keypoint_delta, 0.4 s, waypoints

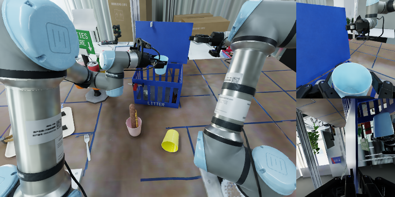R 231 320 833, -100 -2 9, -8 -20 -98, 13. L 64 382 704, 78 31 54, 57 -1 -82, 75. Camera 651, -1 68 73, 100 2 0

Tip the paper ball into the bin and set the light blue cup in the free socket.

R500500500500498496501500504 L393431484477501533524499468
